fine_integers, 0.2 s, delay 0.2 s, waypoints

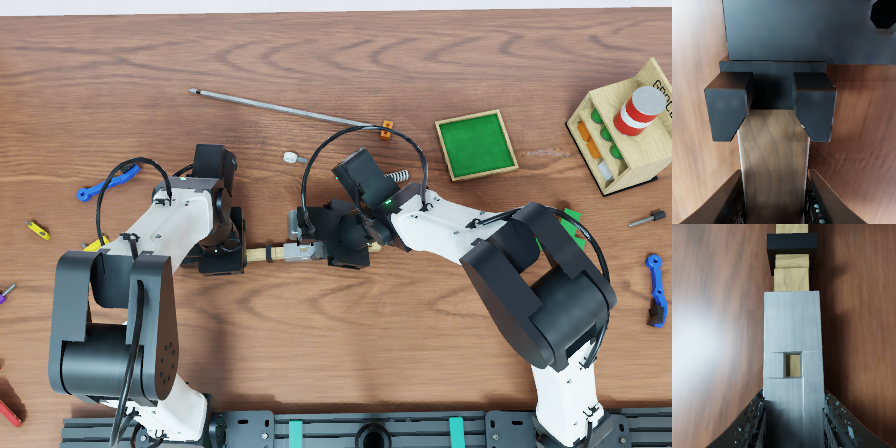R 289 94 20, -6 64 -76, 100 8 -2, 24. L 280 234 17, -1 0 -100, 100 7 -1, 22. Camera 22 31 905, 33 3 -94, 0 -100 -4
28927,9376,1973,-17323,-18684,-6161,2395,27950,23364,1741,-21409,-22896,42,2186

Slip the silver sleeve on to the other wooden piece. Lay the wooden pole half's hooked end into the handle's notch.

28897,11446,2082,-17378,-18812,-6122,2150,27973,23381,1740,-21402,-22930,79,0
